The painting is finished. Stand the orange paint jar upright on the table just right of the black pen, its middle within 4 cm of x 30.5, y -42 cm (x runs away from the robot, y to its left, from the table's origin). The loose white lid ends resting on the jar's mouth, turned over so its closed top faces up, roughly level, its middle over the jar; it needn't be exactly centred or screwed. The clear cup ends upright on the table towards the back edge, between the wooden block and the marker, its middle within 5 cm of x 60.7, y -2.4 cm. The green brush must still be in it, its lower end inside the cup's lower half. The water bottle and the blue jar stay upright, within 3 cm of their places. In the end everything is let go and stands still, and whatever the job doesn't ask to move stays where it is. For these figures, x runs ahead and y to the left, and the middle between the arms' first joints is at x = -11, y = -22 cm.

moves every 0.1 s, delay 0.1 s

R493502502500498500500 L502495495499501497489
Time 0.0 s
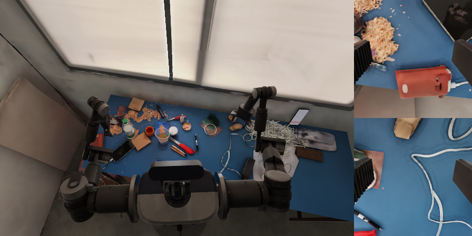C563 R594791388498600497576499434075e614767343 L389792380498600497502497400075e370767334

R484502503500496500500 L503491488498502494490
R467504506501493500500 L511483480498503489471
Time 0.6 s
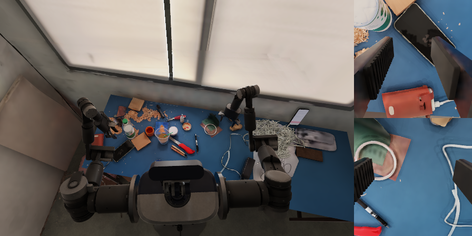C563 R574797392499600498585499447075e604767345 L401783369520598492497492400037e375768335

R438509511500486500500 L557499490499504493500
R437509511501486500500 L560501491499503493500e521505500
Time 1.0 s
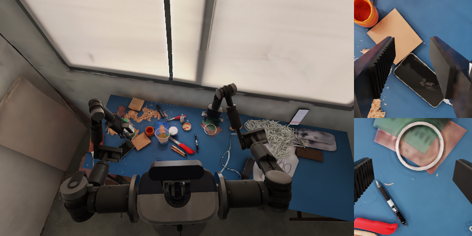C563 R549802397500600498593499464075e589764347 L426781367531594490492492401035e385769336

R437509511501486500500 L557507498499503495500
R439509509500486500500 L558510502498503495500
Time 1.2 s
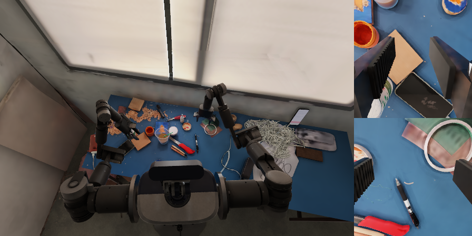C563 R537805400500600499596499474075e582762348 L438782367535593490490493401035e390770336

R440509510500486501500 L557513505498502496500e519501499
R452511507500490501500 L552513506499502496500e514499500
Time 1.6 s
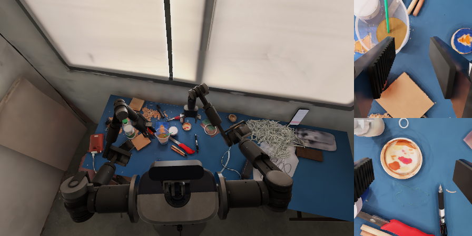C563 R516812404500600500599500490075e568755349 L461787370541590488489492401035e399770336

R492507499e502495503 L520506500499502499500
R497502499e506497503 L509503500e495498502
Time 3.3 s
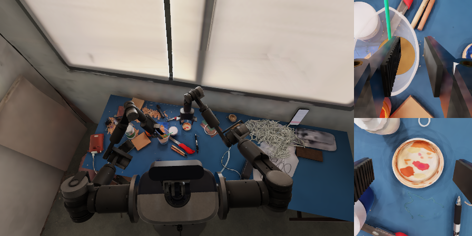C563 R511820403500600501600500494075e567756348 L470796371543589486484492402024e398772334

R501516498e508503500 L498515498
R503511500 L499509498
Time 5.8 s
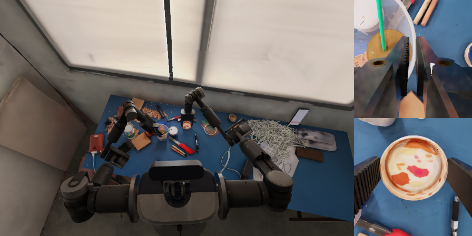C563 R512817401499600500600501495063e572755350 L468794374543590488490491401006e394770336

R517469501506493513500e546513499 L490476542500487500500e493477519
R526476500508491517500e561523491 L488481548500485500500e491477518
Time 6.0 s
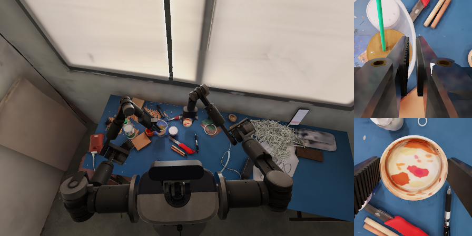C563 R514808402490599504600510500063e578756351 L466789381544589491499491400006e394766340

R532481499509488520500 L486486551501484500500
R536483497510489520500 L486492551500484500500
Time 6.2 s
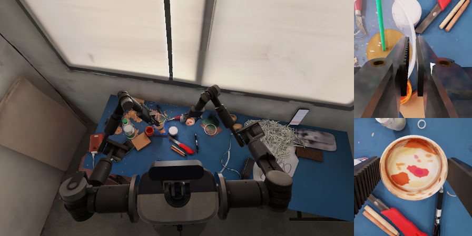C563 R518803402476597508597523510063e590761349 L464786391545589496510490401006e392762343

R535483495511490519500 L486496552500484500500
R534484491512491519500 L486499552500483500500
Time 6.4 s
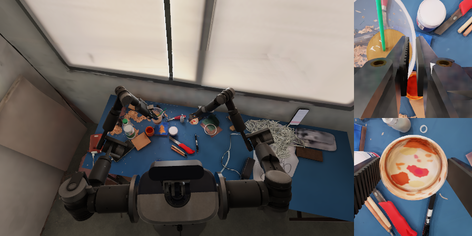C563 R524798401460591512590537521063e604767343 L461784402545589501522491403006e391758346

R533483489513492519500 L486501551500483501500
R534484488514493518500 L486506550500484501500
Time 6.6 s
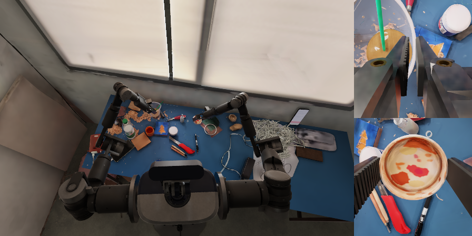C563 R530793399445582517581548533063e616773335 L458785413544589507535491407006e391755348

R532484487514492518500 L487510550500484500500
R532484487514492518500 L488516545499485500500
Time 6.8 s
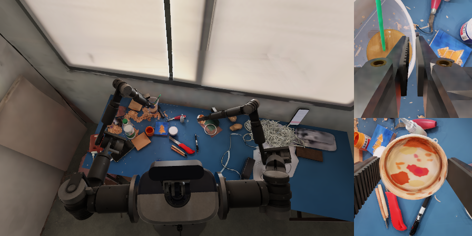C563 R536788397432570521570555544063e626777325 L454786425543589513546491412006e391752350

R531485486513492519500 L488520540499486500500
R529484485514493519500 L491523531500489500500
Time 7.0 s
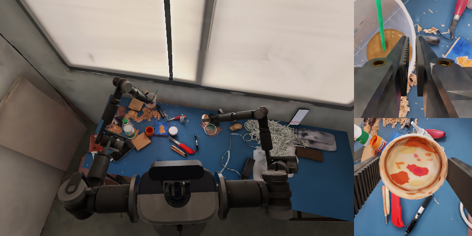C563 R541783394421557523558559556063e633781314 L451790435541589518556491418006e392750351

R528483484514494518500e509514454 L494524523500492500500
R526484480515495518500e500516455 L497522512499495500500
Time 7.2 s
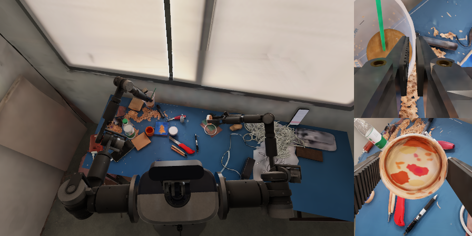C563 R547778391412542523545559567063e636784304 L449795441540589521562491422006e393749351

R524483480516497519500 L500519505
R521485481514498518500 L501514502
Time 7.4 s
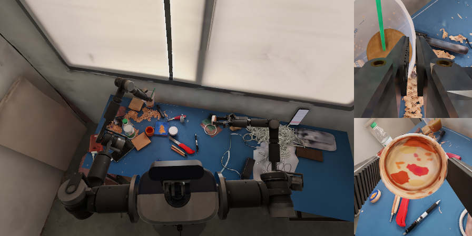C563 R553774388406526524535555576063e636787296 L448798444539589523565491425006e393749351

R518486483513499516500 L500510500
R512491489509500511500 L500506499
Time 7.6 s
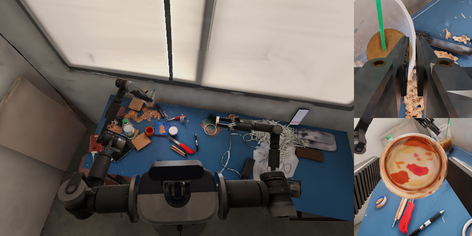C563 R557770384404511524526550582063e633790289 L448801444539589522565490425006e394750351

R507494493505500507500 L501503499
R503497496502499503500 L501501500500500500524
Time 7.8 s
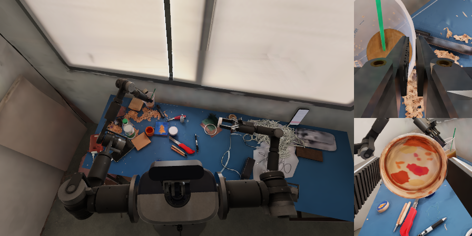C563 R559768382403503524523547585063e630792286 L448802444539589522565490425006e394750351

L500501500500500500524
Re495502501 L501500500500500500518
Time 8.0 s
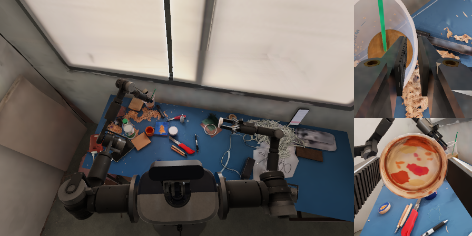C563 R560768381403501524521547586063e629793286 L448802444539589522565490425018e394750351

Re495502501 Le495499500
Le495499500
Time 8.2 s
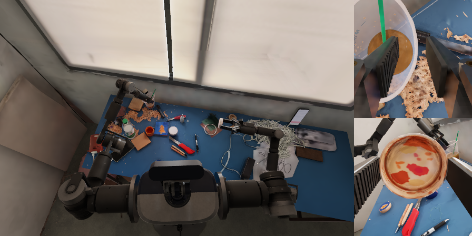C563 R560768381403501523521547586063e629793286 L449802444539589522565491425028e394750351

hold
hold
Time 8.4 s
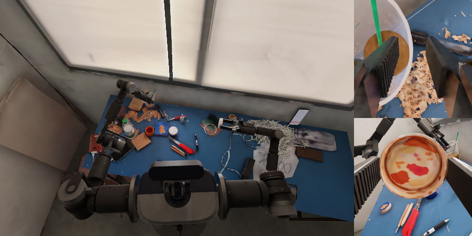C563 R560768381403501523521547586063e629793286 L449803444539590522565491424028e393750351

hold
hold
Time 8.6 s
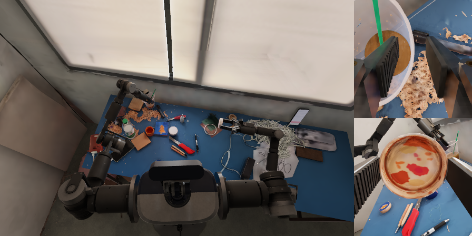C563 R560768381403501523521547586063e628793286 L449803444539590522565491424028e393750351

L499495500
L499489501
L498480500501498500515
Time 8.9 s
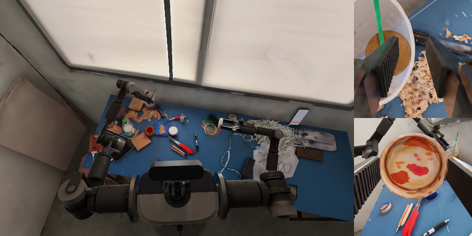C563 R560768381403501523521547586063e628793286 L449802444539589522565491424028e393750351

L498472498501497500515
L499476486501491501535
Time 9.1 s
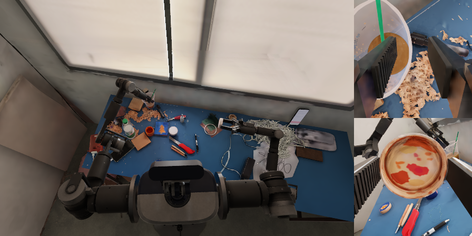C563 R560768381403501523521547586063e628793286 L449797443538589523566491426036e392749351

L498483476502484501527
L499494464503479501525
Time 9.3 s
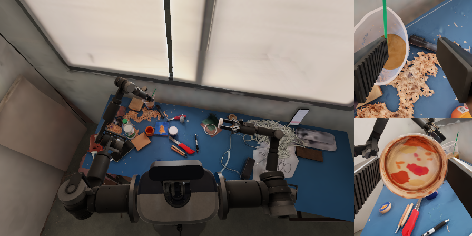C563 R560768381403501523521547586063e628793286 L448790441535589528574492433056e391751350

L497504455502475501511
L500504452503475501506
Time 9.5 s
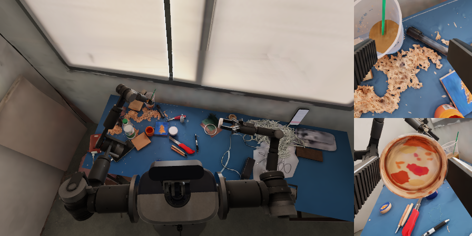C563 R560768381403501523521547586063e628793286 L447789433528589536585494448070e391759345

L501504451503475502500
L503509451502476502500
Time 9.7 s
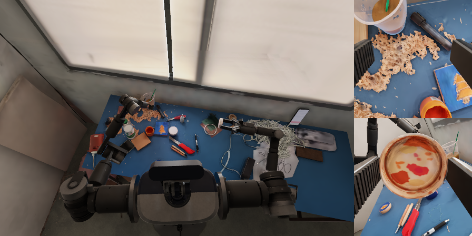C563 R560768381403501523521547586063e628793286 L445790423518589542594496468072e392767339

L502514453502475501500
L504518454502475501500
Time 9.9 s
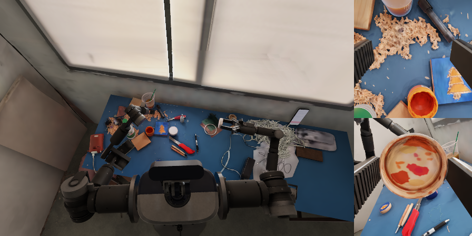C563 R560768381403501523521547586063e628793286 L444792414508588547599498488072e397773333

L503521456502476501500
L504523463502481501500
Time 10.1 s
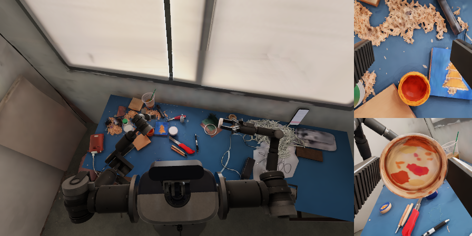C563 R560768381403501523521547586063e628793286 L444795405497587549600498508072e402778327

L503524470501485501500
L502518482500491501500e501507488
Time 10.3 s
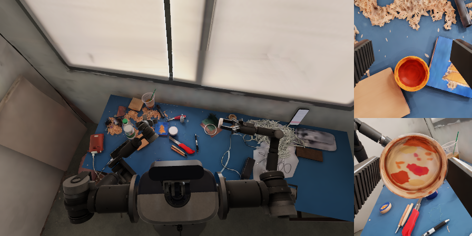C563 R560768381403501523521547586063e628793286 L444800398490586550597499522072e406782322

L502513491e495502497
L500506497
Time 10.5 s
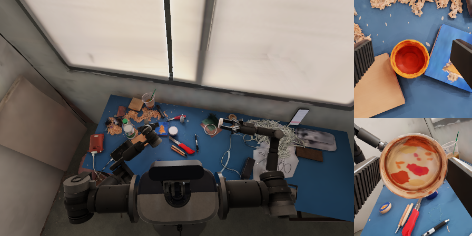C563 R560768381403501523521547586063e628793286 L446804394487587548596499527072e407784319

L500502499
hold
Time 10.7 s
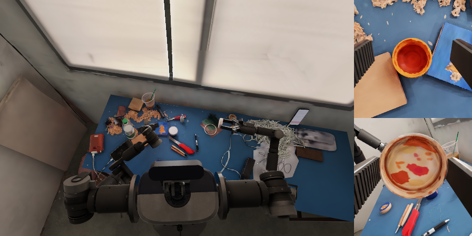C563 R560768381403501523521547586063e628793286 L445804393487587548596500527072e406784319

hold
L500505500
L500509500
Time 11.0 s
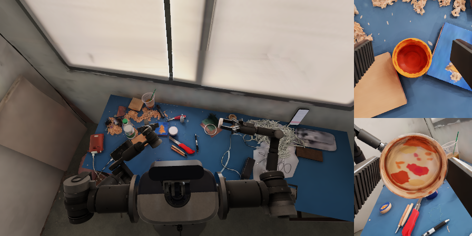C563 R560768381403501523521547586063e628793286 L445805393487586548596500527072e406784319

L499517499
L499524499
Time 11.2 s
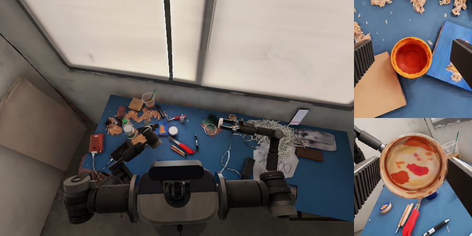C563 R560768381403501523521547586063e628793286 L445807394487586549596499527072e405785318

L498526499
L498526498
